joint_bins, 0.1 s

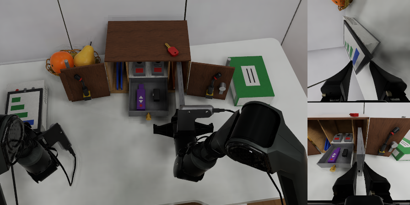R joints 53 120 -41 69 -62 -17, 358 -113 79, 91 -11 -39, -12 -99 0, 14. L joints -11 117 -29 -46 -56 96, 373 349 55, 75 43 -51, -44 -26 -86, 45. Camera -125 36 869, 56 -8 -83, -14 -99 0

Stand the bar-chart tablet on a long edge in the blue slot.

127 128 128 127 128 129 0 128 128 128 128 128 128 105
